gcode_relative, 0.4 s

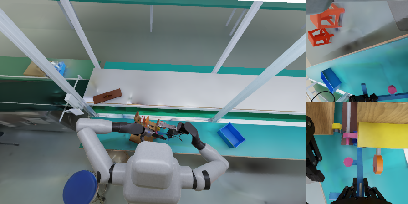R 317 -120 115, 10 32 -94, 96 -27 1, 14. L 260 -75 181, -5 -76 -65, 37 59 -72, 27. Camera 12 8 1196, 49 1 -87, 6 -100 2

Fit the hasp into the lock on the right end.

T1 G91 G1 X0.0 Y0.0 Z0.0 A0.0 B0.0 C0.0 S0.0
T2 G91 G1 X0.5 Y-2.6 Z-7.5 A0.4 B1.2 C3.5 S27.2
